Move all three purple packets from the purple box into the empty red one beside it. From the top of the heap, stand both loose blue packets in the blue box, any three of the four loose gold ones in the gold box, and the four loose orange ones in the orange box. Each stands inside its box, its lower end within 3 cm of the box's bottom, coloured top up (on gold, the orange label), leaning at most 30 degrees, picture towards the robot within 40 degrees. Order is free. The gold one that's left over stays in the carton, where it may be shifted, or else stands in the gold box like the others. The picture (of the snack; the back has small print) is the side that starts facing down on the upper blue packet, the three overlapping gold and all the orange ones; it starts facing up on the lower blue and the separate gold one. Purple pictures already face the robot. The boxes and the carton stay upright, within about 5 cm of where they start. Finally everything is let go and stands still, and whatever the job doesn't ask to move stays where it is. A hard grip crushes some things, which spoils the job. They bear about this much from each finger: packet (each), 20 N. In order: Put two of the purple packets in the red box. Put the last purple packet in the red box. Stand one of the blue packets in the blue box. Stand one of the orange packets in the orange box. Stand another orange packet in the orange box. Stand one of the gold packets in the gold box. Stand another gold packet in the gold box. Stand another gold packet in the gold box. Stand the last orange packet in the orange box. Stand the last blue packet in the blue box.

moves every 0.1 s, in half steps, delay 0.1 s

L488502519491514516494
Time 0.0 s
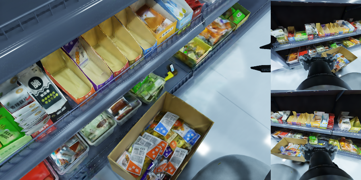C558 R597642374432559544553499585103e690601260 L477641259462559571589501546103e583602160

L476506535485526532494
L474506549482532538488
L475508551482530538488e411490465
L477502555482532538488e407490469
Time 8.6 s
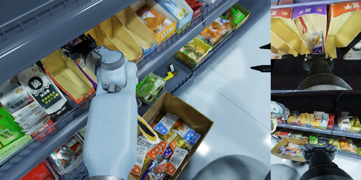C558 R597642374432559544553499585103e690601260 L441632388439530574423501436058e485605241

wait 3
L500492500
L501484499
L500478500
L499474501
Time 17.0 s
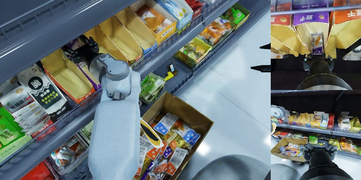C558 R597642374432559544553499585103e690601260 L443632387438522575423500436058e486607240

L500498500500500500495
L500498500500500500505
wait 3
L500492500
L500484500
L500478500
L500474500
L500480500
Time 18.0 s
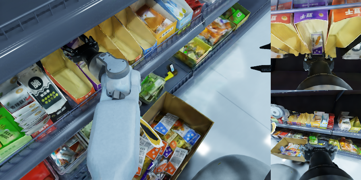C558 R597642374432559544553499585103e690601260 L443630387438523575423500437058e485606239

L500488503
L500494503
L499496501
L499496501
L500496503
L500496500
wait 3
L510484492
L518470484
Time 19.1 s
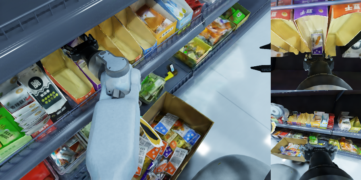C558 R597642374432559544553499585103e690601260 L443628386438522575423500436058e485606239

L526456478
L530450476
L536450473501498499500
L538454470501496499500
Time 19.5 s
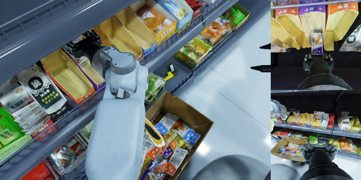C558 R597642374432559544553499585103e690601260 L447619382437522575424500435058e483605235

L544462467500494500500
L545466462500492500500
L549470464500490500500
L549470464501490499500
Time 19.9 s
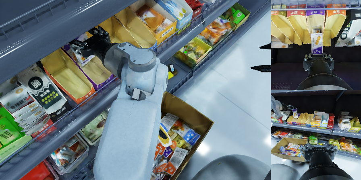C558 R597642374432559544553499585103e690601260 L454611374432522570428500430058e484606234

L547474472
L537480474500498500500
L538488488e519520506
L544494505e523524516
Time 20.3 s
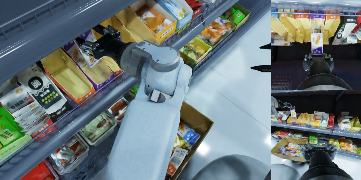C558 R597642374432559544553499585103e690601260 L461606369429521567431500427058e486608234

L549500523500504497500
L541500529
L533504530
L518502519
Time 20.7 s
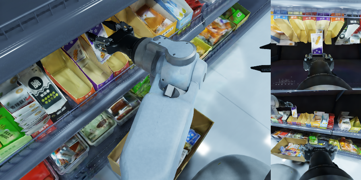C558 R597642374432559544553499585103e690601260 L470606373430522568430501428058e490611239

L513504515499502501500e517516510
L513502515e520518510
L519508515
L513506512
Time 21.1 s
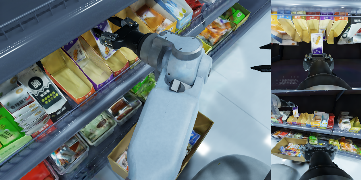C558 R597642374432559544553499585103e690601260 L473605376431521569430501429058e493613243

L510504509500502500500
L510506509
L510504509
L512504511e515512508
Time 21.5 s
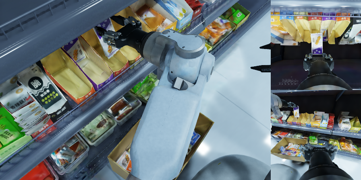C558 R597642374432559544553499585103e690601260 L475606378431522569429501429058e494614244

L509502508e516512506
L506506505
L501506501
hold
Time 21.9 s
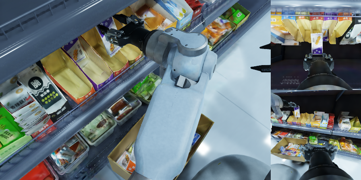C558 R597642374432559544553499585103e690601260 L476606379431521569429501429058e496615246

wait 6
L489510501504496487500
L477522498510492474500
L470526497513490471500
L470528497510490471500
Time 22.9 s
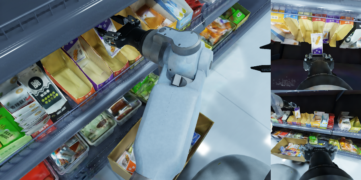C558 R597642374432559544553499585103e690601260 L474608379432526568432512428058e498617246

L479524500506494478500
L483518501502496486500
L489522501500496492500
L489520501500496492500
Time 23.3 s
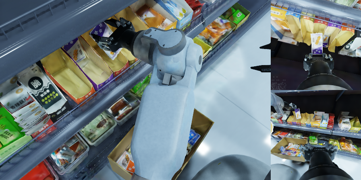C558 R597642374432559544553499585103e690601260 L470613379433533567437523426058e500618246

L490522502498498490500
L487520502500498492500
L489516501500498494500e489492501
L490518499498498493500e487490499
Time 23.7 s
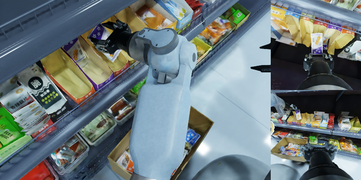C558 R597642374432559544553499585103e690601260 L468617380434537565440526425058e500619246

L487510494
L485506489
L494508497497502506500
L506510505493506510500
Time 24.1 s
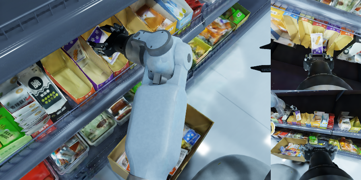C558 R597642374432559544553499585103e690601260 L466620379434539565440526424058e499618245

L512512511491506513500
L510508512492506515500
L513508515492508515500e485484508
L516508518492508517500e485484508
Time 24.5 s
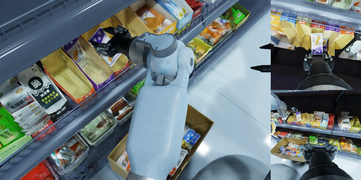C558 R597642374432559544553499585103e690601260 L468622381434537566435517426058e498617246

L511506518494508522500
L511510521497508521500
L497512530503506524500
L482512538508504524500
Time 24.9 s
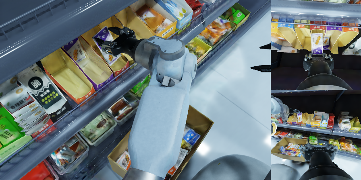C558 R597642374432559544553499585103e690601260 L471623385433528568430505429058e496615247

L469516540505500515500
L462516536503498508500
L469504528504500504500
L474506520e488482516
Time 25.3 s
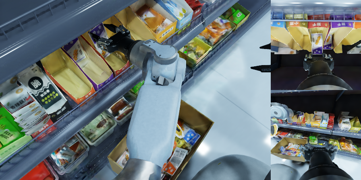C558 R597642374432559544553499585103e690601260 L466626392431519570429501430058e496613251

L478504518503500503500e490482517
L478500518
L484504512
L489502512
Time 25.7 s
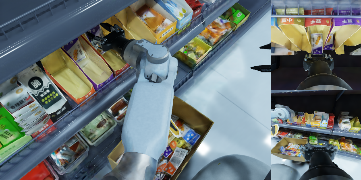C558 R597642374432559544553499585103e690601260 L462627396431517571428501430058e495611254

L491500510501498501500
L491500510
L489500509e492486509
L489500509501500501500e489484509
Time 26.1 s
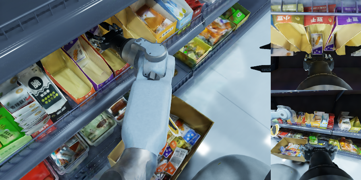C558 R597642374432559544553499585103e690601260 L460628398431517570429501430058e495611256

L489498509
L492502503
L496500502
hold
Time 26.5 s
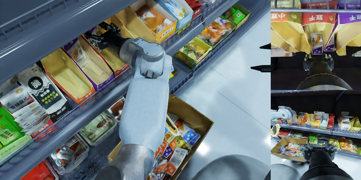C558 R597642374432559544553499585103e690601260 L458628399431516570429501430058e494609257

hold
L500496503
L501496501
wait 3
L497504500507500507500
L499508501512500514500
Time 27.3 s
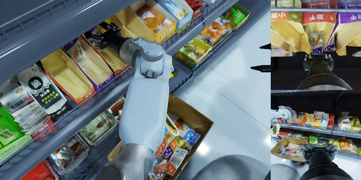C558 R597642374432559544553499585103e690601260 L458627399431514571429501430058e495609257

L499522499509500514500
L501526499505500507500
L499522499
L500518500
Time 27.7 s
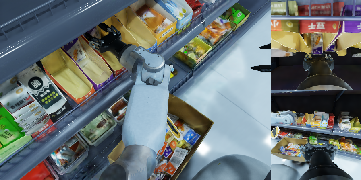C558 R597642374432559544553499585103e690601260 L458630399430505571429501430057e496610257

L501512499e494494503
L501514499e493492502
L500500500
L500500500
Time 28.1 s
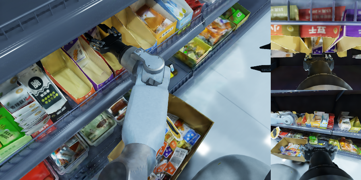C558 R597642374432559544553499585103e690601260 L459631400430504571429501430058e496610258

hold
hold
hold
L499502499500500500514
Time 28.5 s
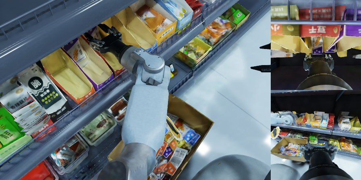C558 R597642374432559544553499585103e690601260 L459631400430505571429501430058e496609258

L499502499500500500514
L500502500500500500511
hold
hold
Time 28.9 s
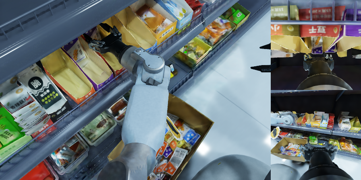C558 R597642374432559544553499585103e690601260 L459631400430505571429501430070e496609258

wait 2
L499492501
L497482503
L496476504
L493472505
L511474485
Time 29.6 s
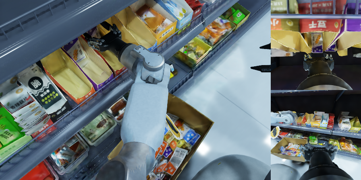C558 R597642374432559544553499585103e690601260 L458628400430505571428501430070e495609258

L530476467
L548482457
L559490453
L556492453
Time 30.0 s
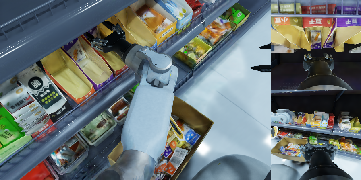C558 R597642374432559544553499585103e690601260 L463624394429504571429501429070e493609253

L554492452
L551492447
L550494448
L512496448492506490500
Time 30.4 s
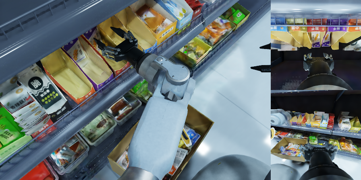C558 R597642374432559544553499585103e690601260 L473623384430504571429501429070e491611245

L475496447487508485500
L449482443485506487500
L458480448487508488500
L458478448488510486500
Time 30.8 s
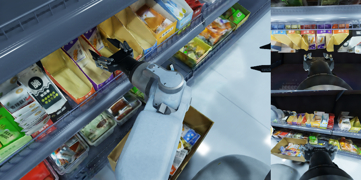C558 R597642374432559544553499585103e690601260 L468624372434519573426500433070e485607233

L455482445485508487500
L454488488493504493500
L460498529
L464512540
